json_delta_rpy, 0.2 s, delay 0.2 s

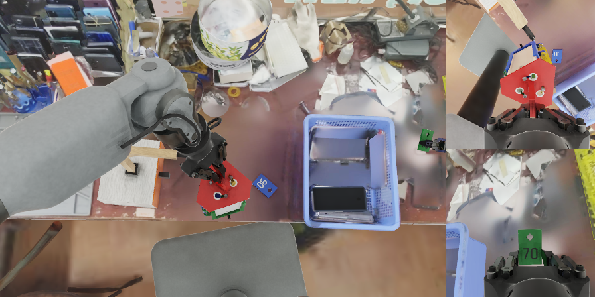R 381 -610 55, 40 30 -86, -20 -89 -40, 39. L 326 -12 387, -31 -24 -92, 63 -78 -1, 10. Camera 177 11 1228, 24 -4 -97, -18 -98 0

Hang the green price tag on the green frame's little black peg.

{"right": {"position": {"x": 3.6, "y": 19.5, "z": 20.8}, "rotation": {"roll": 2.5, "pitch": -5.3, "yaw": 4.1}, "grip": 0.32}, "left": {"position": {"x": 1.7, "y": -0.3, "z": 2.9}, "rotation": {"roll": -0.5, "pitch": 0.1, "yaw": 6.6}, "grip": 0.00}}
